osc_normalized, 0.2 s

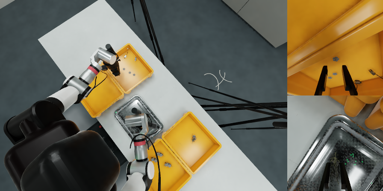R 301 -55 39, 22 -35 -91, -84 -54 1, 22. L 377 412 51, -8 4 -100, 50 87 0, 32. Camera 301 -21 1019, 12 14 -98, 78 -63 0

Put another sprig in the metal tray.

[-0.074, 0.065, -0.060, -0.009, -0.022, -0.047, 0.71, 0.000, 0.000, 0.000, 0.000, 0.000, 0.000, -0.30]
